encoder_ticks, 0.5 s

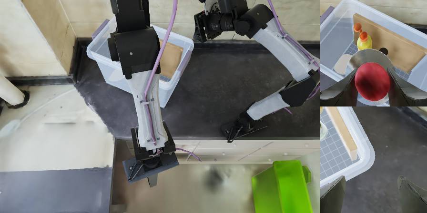R joints 22 80 92 -51 4 4, 343 -102 304, 74 22 -63, 28 -96 -1, 56. L joints -6 84 140 -76 10 2, 289 168 497, 90 -27 -35, -28 -96 3, 29. Camera -168 275 895, 40 -17 -90, -35 -94 2
2302,2953,3091,1465,2098,2090,56,1976,3001,3636,1181,2159,2067,29

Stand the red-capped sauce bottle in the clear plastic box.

2198,2891,3130,1380,2065,2062,57,1884,3016,3474,1270,2190,2087,0
